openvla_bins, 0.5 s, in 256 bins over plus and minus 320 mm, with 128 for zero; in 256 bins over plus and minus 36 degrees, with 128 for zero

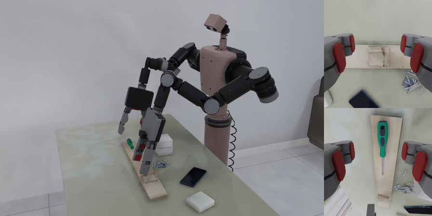R -176 149 1839, -23 97 5, 92 20 32, 106. L -101 264 1494, -30 93 23, -30 -32 90, 106. Camera 857, 0 -94 -34

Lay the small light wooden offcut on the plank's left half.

done
